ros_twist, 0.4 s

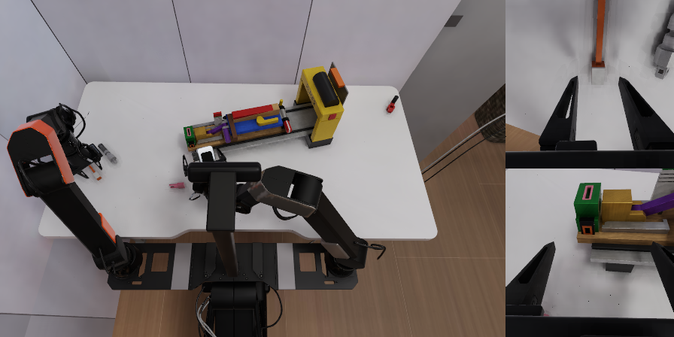R 288 101 87, 90 35 -27, 34 -94 -8, 97. L 252 442 35, -1 0 -100, 68 -73 -1, 41. Camera -178 -37 896, 46 -2 -89, -1 -100 2

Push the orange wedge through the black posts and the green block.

right_twist: {linear: {x: 0.000, y: 0.000, z: 0.000}, angular: {x: 0.00, y: 0.00, z: 0.00}}
right_gripper: {position: 0.097}
left_twist: {linear: {x: 0.003, y: 0.000, z: -0.028}, angular: {x: -0.01, y: -0.03, z: 0.01}}
left_gripper: {position: 0.032}
